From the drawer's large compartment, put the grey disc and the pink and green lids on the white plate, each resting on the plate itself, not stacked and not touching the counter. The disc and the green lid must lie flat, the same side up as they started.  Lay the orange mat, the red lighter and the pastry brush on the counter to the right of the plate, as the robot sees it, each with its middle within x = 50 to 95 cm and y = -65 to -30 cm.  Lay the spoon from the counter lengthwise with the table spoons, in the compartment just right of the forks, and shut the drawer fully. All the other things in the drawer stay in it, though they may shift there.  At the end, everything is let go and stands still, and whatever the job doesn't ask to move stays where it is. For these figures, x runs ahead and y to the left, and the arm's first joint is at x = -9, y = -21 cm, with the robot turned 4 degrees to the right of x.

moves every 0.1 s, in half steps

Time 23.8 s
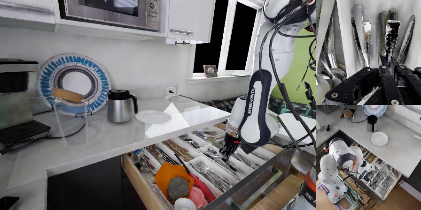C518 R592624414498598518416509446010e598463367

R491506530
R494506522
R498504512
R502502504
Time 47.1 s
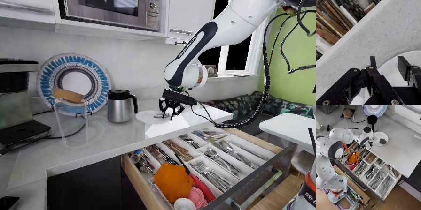C518 R517581440480597517403478511040e586458347

R506492400502514484500
R504492392500516480500
R505494404498514486500
R504494401497514484500
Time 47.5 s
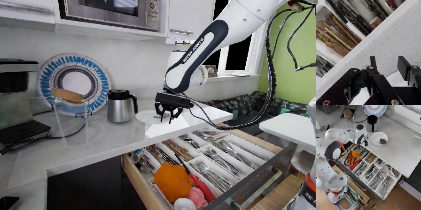C518 R514582428491598519402488516040e587456342

R507496399497514482500
R506496391498516479500
R507496408497514484500
R507502408499514481500
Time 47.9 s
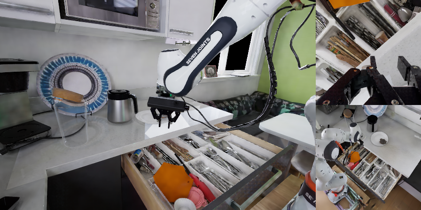C518 R513582417500598519402496521040e588456339

R509508407500514478500
R506512400501516476500
R503508419501514482500
R498520427501512482500
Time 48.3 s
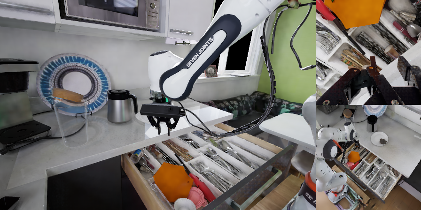C518 R512585403512598518404507527040e586456336

R499534435502514480500
R497548432503514477500
R495542446504512479500
R492554451504512479500
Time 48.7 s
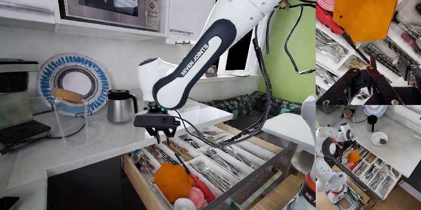C518 R512591395521596518406515530040e582458334

R493560457503514477500
R494566459503516477500
R493554468503514481500
R493550477503512486500
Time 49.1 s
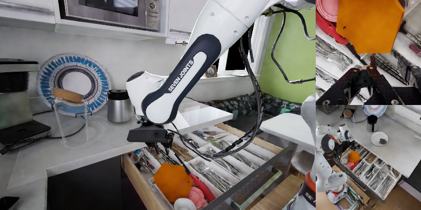C518 R512601389532593517409525534040e571464331

R495542487502510488500
R498534490501510491500
R499528492501510493500
R499522492501508493500
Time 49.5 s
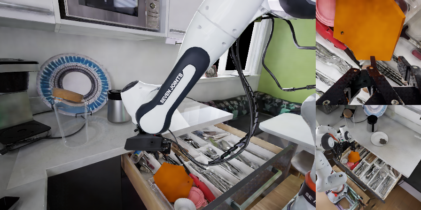C518 R511607389536592518411528536040e565468330

R499518492500508496500
R501516491500508496500
R501516491500508496500
R501516491500508496500
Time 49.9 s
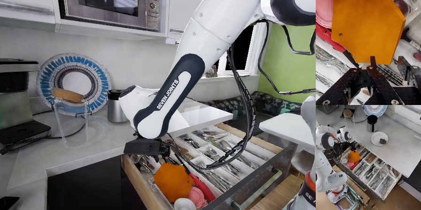C518 R511610389538591518412530537040e562471330

R501512491498508496500
R501506491498508496500
R501500491499508498500
R499496492499508498500
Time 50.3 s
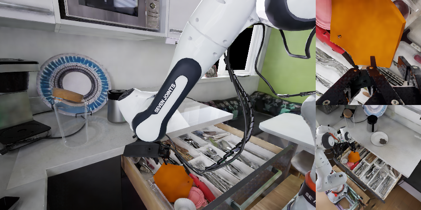C518 R511612389539590518413531538040e561472330

R501494491500506500500
R501494491500506500500
R502494490500506500500
R502494490500506500500
R502494490500506500500
R502494490500506500500
R502494490500506500500
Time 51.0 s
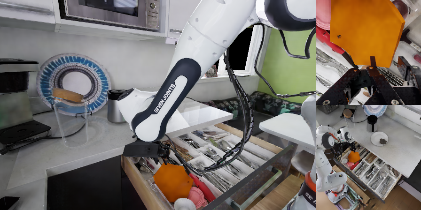C518 R511612389539590518413531538040e561472330

R502494490
R501494491
R500494494
R500494496
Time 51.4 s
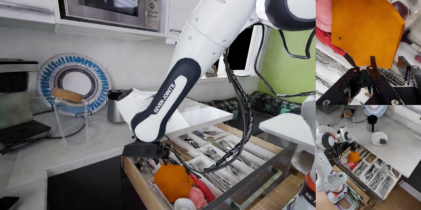C518 R511612388540590517414531540040e561472330

R501494497
R501494497
R501494497
R501494497
R501494497
R501496497
hold
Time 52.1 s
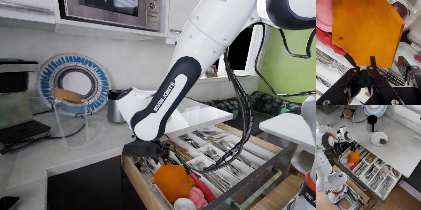C518 R511611388540590517414531540040e561472330

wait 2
R504502498
R504502498
R501520502497508499500
R497534503497516499500
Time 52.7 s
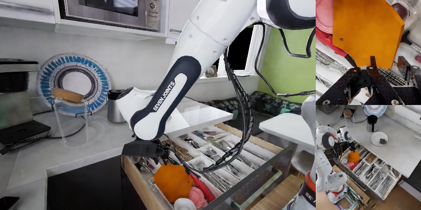C518 R511611387540590516414531541040e561472330

R494542507500518500500
R490546513502514499500
R488546514504508498500
R486542513
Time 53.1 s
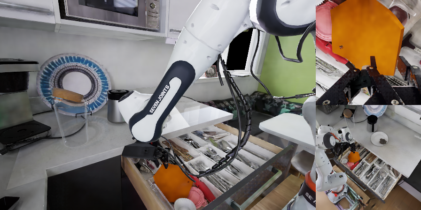C518 R512615387541591511417531547040e559474332

R485534511
R485532511
R486532513
R488534512
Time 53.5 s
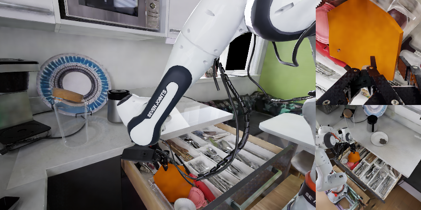C518 R512618387542590511418532547040e557476332

R488536514
R488532514
R490528513
R488524514
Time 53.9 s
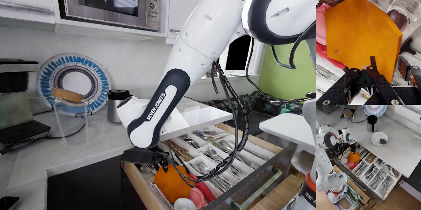C518 R512620387542590511418533547040e556477332

R486520513
R486518513
R486518513
R486518513
R488518514
R488518514
R488518514
R488518512
R488518512
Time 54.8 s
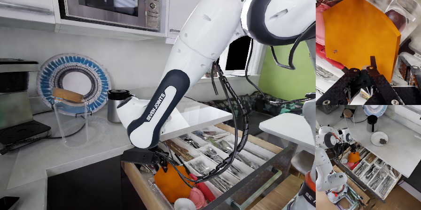C518 R511621387542590511418532548040e556478332

R489516511
R492512508
R496506506
R497500503
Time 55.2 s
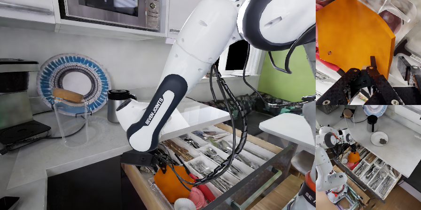C518 R510623388541590512418531548040e554480332

hold
R500496500
R502496499
R504496498
R504496498
R504496498
R504496498
R504496498
R504496498
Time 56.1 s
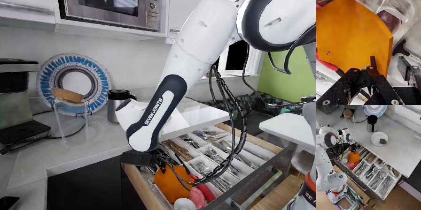C518 R510623388541590513418531548040e554480332

R504496498500500500460
R504496498500500500460
R504496498500500500464
R502498499500500500473
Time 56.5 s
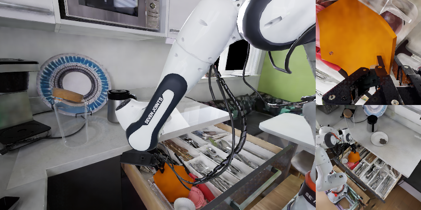C518 R510622388542590512418532548019e554480332

R499502503501500502480
R501502502500498500481
R501502502500498500481
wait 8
R501478502
R501456502
R506420500
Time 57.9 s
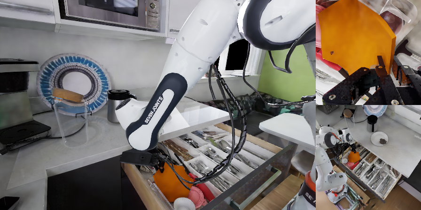C518 R510621388541590512418531548018e555479332

R512386497
R526350489
R542328480499500498485
R542364476499500498487
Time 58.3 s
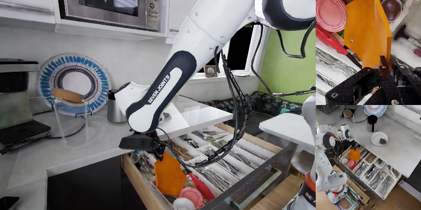C518 R509605389540591513417530547009e563471332

R555364486499500498490
R565362499500498496492
R579360532498490486492
R584358556496480480492
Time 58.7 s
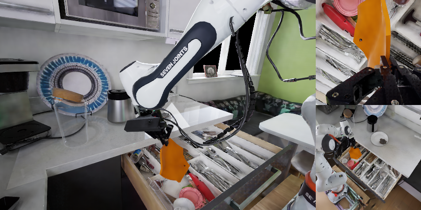C518 R515588392542590514417532545008e574462333

R581382568493478479492
R572404572493478479492
R564422575494480481492
R546440557497484484492
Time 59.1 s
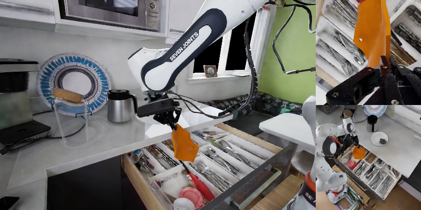C518 R525576403547587516415540534008e580459335

R543446560497484484492
R545448566497482482492
R550446577496482480492
R542452565497486484492
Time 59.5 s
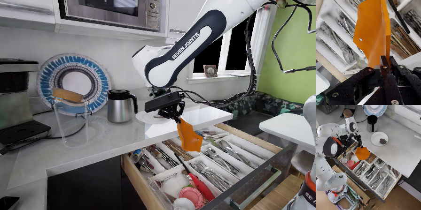C518 R529572411550584518415545527008e581458337

R545456570499486481492
R546462574499482481492
R550464583499480477492
R540468570499484481492
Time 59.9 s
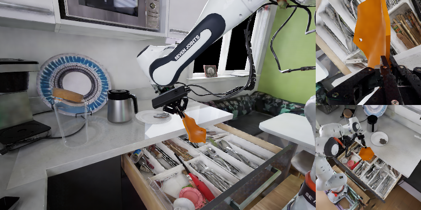C518 R536569422554581521416551518008e581459339

R540472574499484481492
R541476581499484481492
R545478592500482478492
R537480578501486482492
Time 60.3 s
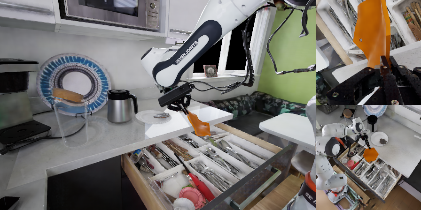C518 R542568432558578523419558510008e579460342

R536482580499484483492
R536482585499482483492
R540482594499480483492
R533482579500484485492
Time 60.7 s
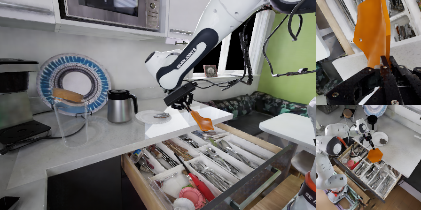C518 R548568443561574527422563503008e577462345

R535482583500484485492
R536482585501482482492
R540482594501480482492
R533482579500484485492
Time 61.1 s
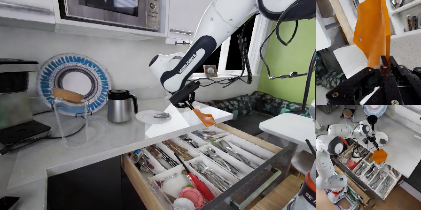C518 R553569454563571531426567496008e575465348

R534482581500484485492
R535480587499482483492
R539480597500480480492
R532480580502484484492
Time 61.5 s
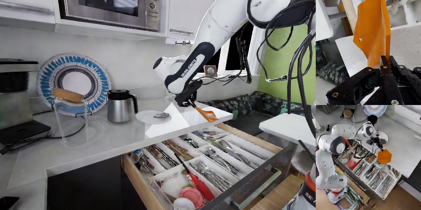C518 R559569464565568534431571489008e573467352

R535482583501484482492
R534480586499482483492
R538480595499480481492
R532478582500484485492
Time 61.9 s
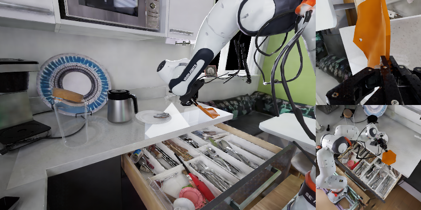C518 R564570475566565538436575482008e572470356

R535478583501482482492
R535478587501482482492
R538480595500480480492
R530480581502484484492
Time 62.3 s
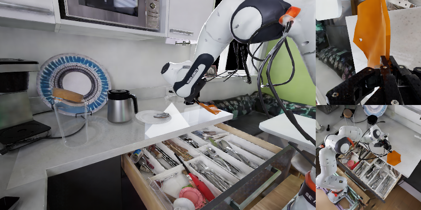C518 R570570485566562543443578476008e571473361

R533482584501482482492
R533484588500480480492
R537484597500476478492
R530484581500480480492
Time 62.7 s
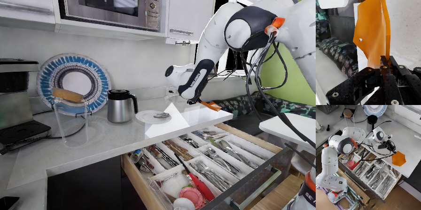C518 R576571496566558548450581470008e571477366

R530498581499484483492
R526510578500486485492
R516508565502490488492
R509520548502492490492
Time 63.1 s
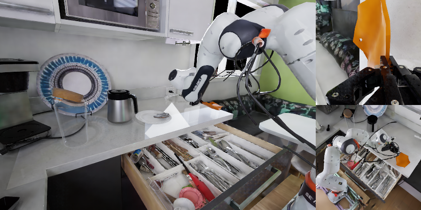C518 R581574504566556550456583466008e570482371

R501528532503496492492
R494530522504496494492
R491522519505498496492
R492518516506498498492
